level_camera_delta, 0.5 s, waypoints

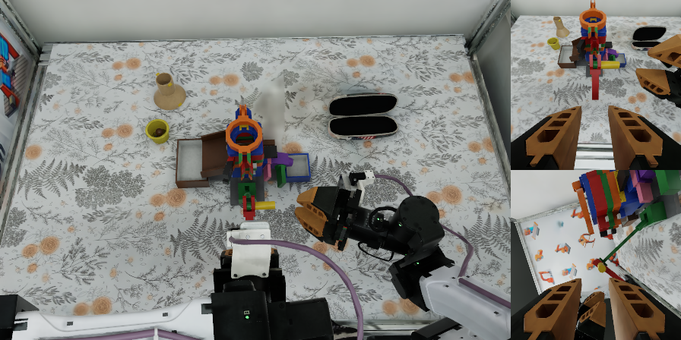R 76 663 234, -94 6 34, -3 97 -25, 33. L -16 653 148, -3 68 73, 100 1 3, 31. Camera 845, -1 91 42, 100 1 0

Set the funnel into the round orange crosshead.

R502508490499495498501 L501491496502499500501
